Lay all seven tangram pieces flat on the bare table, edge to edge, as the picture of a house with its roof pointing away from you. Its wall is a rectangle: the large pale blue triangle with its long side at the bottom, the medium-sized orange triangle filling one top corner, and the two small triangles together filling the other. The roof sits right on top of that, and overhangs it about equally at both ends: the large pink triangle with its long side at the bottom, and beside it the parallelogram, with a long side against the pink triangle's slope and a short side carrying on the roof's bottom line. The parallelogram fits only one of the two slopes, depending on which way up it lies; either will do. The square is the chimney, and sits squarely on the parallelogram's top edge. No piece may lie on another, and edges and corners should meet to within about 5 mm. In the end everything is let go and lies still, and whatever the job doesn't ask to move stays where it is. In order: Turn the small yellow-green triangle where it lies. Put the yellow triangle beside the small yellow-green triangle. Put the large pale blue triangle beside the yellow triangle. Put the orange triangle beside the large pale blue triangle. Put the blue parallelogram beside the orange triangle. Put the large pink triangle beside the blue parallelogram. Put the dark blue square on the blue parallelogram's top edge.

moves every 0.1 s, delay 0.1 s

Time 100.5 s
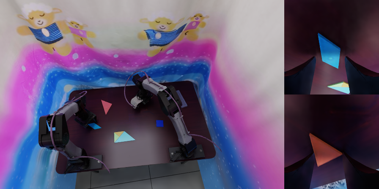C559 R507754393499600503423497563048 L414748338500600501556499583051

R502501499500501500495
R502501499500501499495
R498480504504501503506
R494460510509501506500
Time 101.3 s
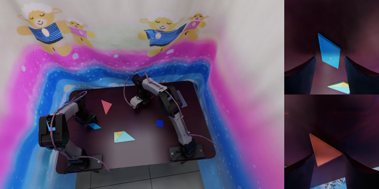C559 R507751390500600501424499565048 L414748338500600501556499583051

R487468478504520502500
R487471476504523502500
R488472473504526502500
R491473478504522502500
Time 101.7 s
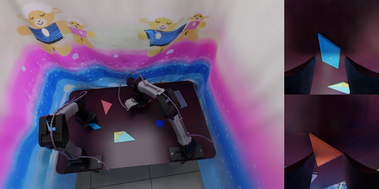C559 R502749381502600499436501577048 L414748338500600501556499583051

R488476473505524502500
R488479469504527502500
R492480475504522502500
R490480472504523502500
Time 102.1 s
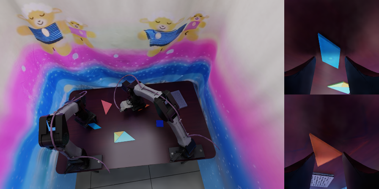C559 R497747372503600499452502588048 L414748338500600501556499583051

R489480469504526502500
R492480475505522502500
R490481472505524503500
R489481469505526503500
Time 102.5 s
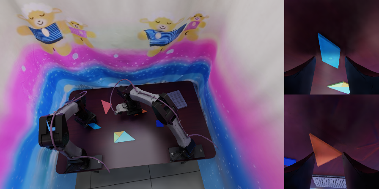C559 R492747363504600498468503595048 L414748338500600501556499583051

R492481476505522503500
R490481472505523503500
R489482469505526503500
R492482475505522504500
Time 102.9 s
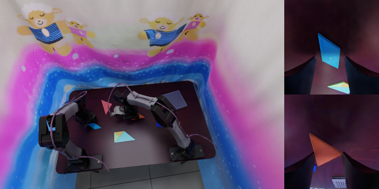C559 R489747354505600498486502599048 L414748338500600501556499583051

R490482472505524504500
R490482469504527504500
R492482476504522504500
R493486478504524504500
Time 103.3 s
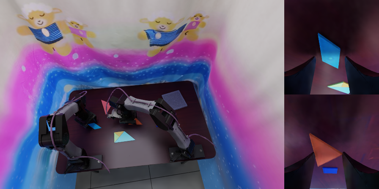C559 R486746344505600498505501600048 L414748338500600501556499583051

R494490481504527504500
R494497483504530503500
R494501486504529503500
R496499491504524503500
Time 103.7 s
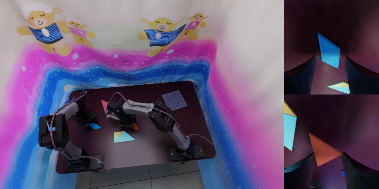C559 R483748337505600499527500596048 L414748338500600501556499583051

R498500494503522502500
R498500494503520502500
R498501495503519502500
R499501495502516501500
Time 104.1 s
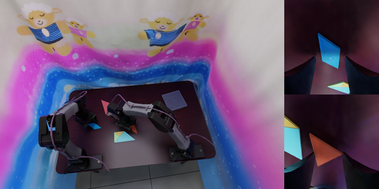C559 R482751335503600499545500589048 L414748338500600501556499583051

R499501495502515501500
R499503496502514501500
R500504496502513500500
R501503496502510500500
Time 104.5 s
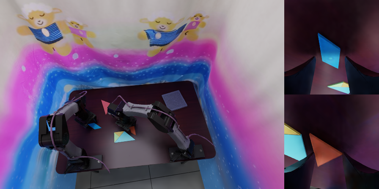C559 R481752334502600499555500583048 L414748338500600501556499583051

R501503497502507499500
R503502498502505499500
R503501500502504499500
R503500500502503500500
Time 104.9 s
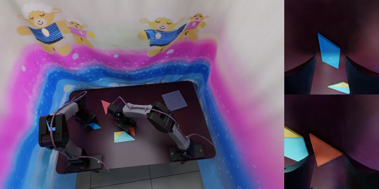C559 R480753333502600499559500581048 L414748338500600501556499583051

R503500501502503500500
R503500501502503499500
R503499501502503499500
R503499501502503500500
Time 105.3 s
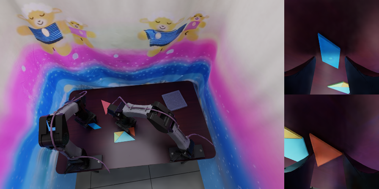C559 R480754333502600499559500581048 L414748338500600501556499583051

R503498501502503500500
R503498501502503500500
R503498501502503500500
R503498501502503500500
R503498501502503500500
R503498501502503500500
R502497501502502500500
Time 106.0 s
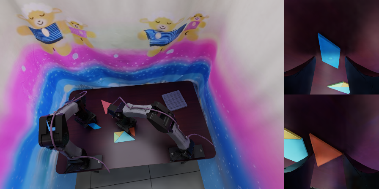C559 R481754333503600499560499580048 L414748338500600501556499583051

R502497501
R502497501
R502497500501501500514
R502497500501501500507
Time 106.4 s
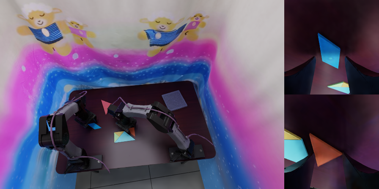C559 R481754333503600499560499580050 L414748338500600501556499583051

R502497500
R502497502
R501497501
R501497501
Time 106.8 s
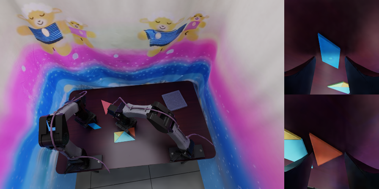C559 R481754333503600499561499579056 L414748338500600501556499583051

R501497501
R495480504503500506500
R489464507506500511500
R493461506505497508500
R499463505503493503500
R501473507501486498495
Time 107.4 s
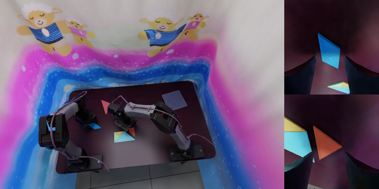C559 R480748333499600501560500580055 L414748338500600501556499583051

R498478511501479498495
R491483516502475500492
R490490517501473500492
R491501516501472499492
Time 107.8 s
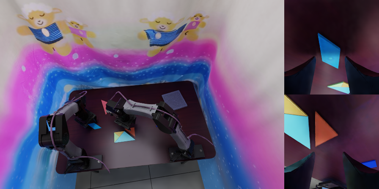C559 R481741334501600500547499588047 L414748338500600501556499583051

R492507516501471499492
R493513513501471500492
R493516511501473500492
R494514508501478500492
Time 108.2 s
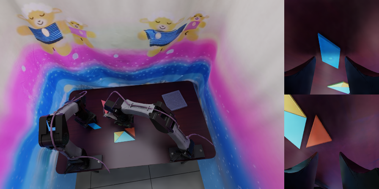C559 R479744337502600501523499597036 L414748338500600501556499583051

R497515505501480499492
R498516504501481498492
R499516503500482498492
R500515503500485498492
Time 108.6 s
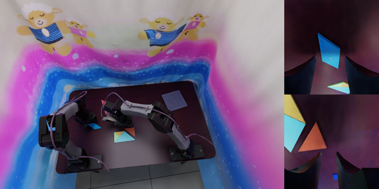C559 R477747339500600502506498600024 L414748338500600501556499583051

R500514503500486498492
R500514502500486498492
R500513502500488498492
R500512500500491497494
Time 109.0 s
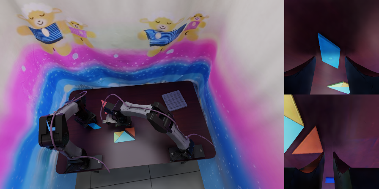C559 R477749340500600502495498600013 L414748338500600501556499583051

R500511500500493498495
R499509500500495498500
R500507501500496498500
R500506501500497498500
